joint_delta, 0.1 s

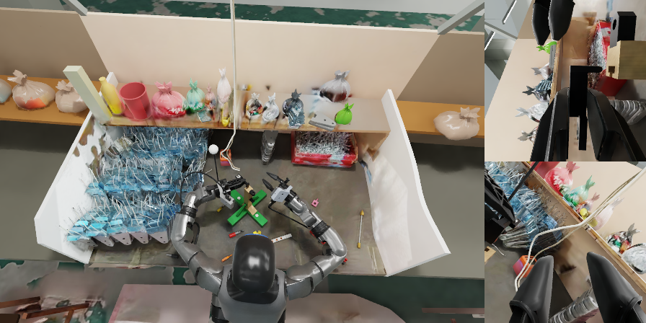R joints -65 -63 42 -9 34 -3 8, 373 -30 265, 60 79 12, 52 -50 70, 28. L joints -65 59 -37 27 13 -53 -10, 366 61 231, 43 -90 1, 1 -1 -100, 14. Camera -134 31 1120, 56 4 -83, 7 -100 1

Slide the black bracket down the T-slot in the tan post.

R500500500500500500500501 L504493499515519488517486
